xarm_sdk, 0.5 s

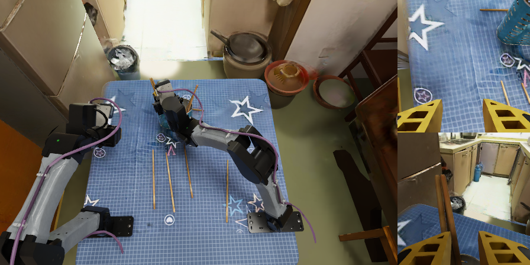R 459 101 201, 92 37 -13, 38 -93 4, 20. L 284 267 208, 60 -9 -80, -15 -99 0, 33. Camera -110 -19 920, 47 -2 -88, -3 -100 1
right.set_servo_cartesian([458.7, 101.3, 200.6, 162.4, -81.9, 39.5])
right.set_gripper_position(182)
left.set_servo_cartesian([284.0, 266.8, 207.6, -180.0, -37.2, -8.5])
left.set_gripper_position(305)

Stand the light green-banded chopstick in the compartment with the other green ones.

right.set_servo_cartesian([458.1, 100.6, 205.9, 163.4, -82.2, 38.6])
left.set_gripper_position(306)
